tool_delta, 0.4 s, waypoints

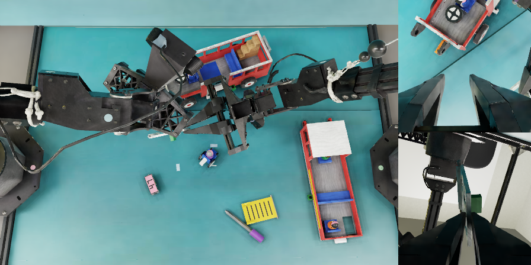R -26 670 212, -93 26 -25, 32 27 -91, 4. L -78 615 263, 17 85 50, 80 18 -57, 22. Camera 809, -1 96 29, 100 1 0

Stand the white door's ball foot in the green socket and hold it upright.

R517494480506492534496 L481536484516518473499
